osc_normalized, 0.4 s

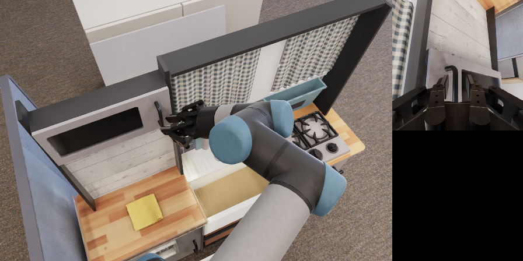R 425 -117 409, 61 61 -51, -71 70 0, 28. Camera 14 -7 1034, 50 -22 -84, -41 -91 -1

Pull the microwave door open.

[-0.091, 0.060, -0.012, -0.003, -0.002, -0.006, 0.34]
